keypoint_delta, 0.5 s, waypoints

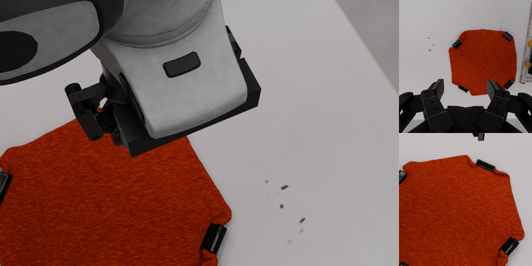R -35 493 227, -1 100 -1, -91 -1 -41, 64. Camera 807, 0 92 40, 100 0 0

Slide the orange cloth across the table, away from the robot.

R494693542445499474561500527
